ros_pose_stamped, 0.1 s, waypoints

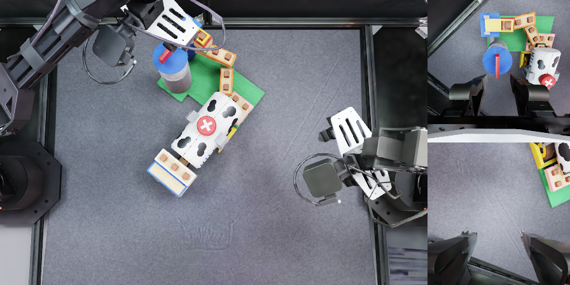R 58 -233 214, 6 18 -98, 88 46 14, 53. L 267 83 258, -2 1 -100, -60 -80 0, 39. Camera 2 -9 844, 12 0 -99, 0 -100 0
right_pose: {position: {x: 0.0577, y: -0.2327, z: 0.2140}, orientation: {x: -0.511, y: -0.854, z: -0.093, w: 0.019}}
right_gripper: {position: 0.0527}
left_pose: {position: {x: 0.2674, y: 0.0827, z: 0.2582}, orientation: {x: -0.949, y: 0.316, z: 0.014, w: 0.002}}
left_gripper: {position: 0.0388}

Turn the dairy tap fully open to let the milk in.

right_pose: {position: {x: 0.0240, y: -0.2730, z: 0.2088}, orientation: {x: -0.606, y: -0.795, z: -0.038, w: 0.009}}
right_gripper: {position: 0.0540}
left_pose: {position: {x: 0.2643, y: 0.0804, z: 0.2652}, orientation: {x: -0.948, y: 0.318, z: 0.006, w: -0.009}}
left_gripper: {position: 0.0401}
